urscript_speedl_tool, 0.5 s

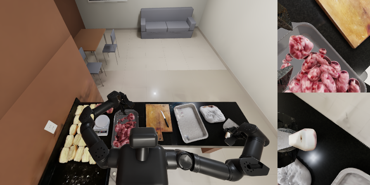R 787 1046 331, 26 93 26, -61 -5 79, 28. L -131 1048 557, 20 97 -17, -66 0 -75, 82. Camera 1180, -2 79 62, 100 3 0

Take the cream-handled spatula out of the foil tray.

speedl(in_tool([-0.003, -0.062, 0.108, 0.17, 0.03, 0.25]), a=5) # right
rq_move(255) # right
speedl(in_tool([0.000, 0.000, 0.000, 0.00, 0.00, 0.00]), a=5) # left
rq_move(32) # left
